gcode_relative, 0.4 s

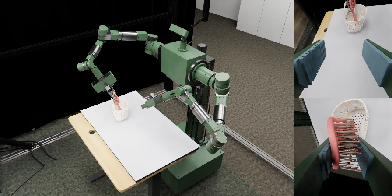R 450 -196 207, -44 10 -89, 87 -21 -45, 30. L 386 135 276, 26 -72 -65, -97 -19 -18, 52. Camera 1169 1300 1291, -46 -68 -56, -83 56 0

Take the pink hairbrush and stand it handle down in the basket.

T1 G91 G1 X0.0 Y0.3 Z0.3 A-0.3 B-0.1 C0.1 S50.0
T2 G91 G1 X0.0 Y0.0 Z0.0 A0.0 B0.0 C0.0 S51.9
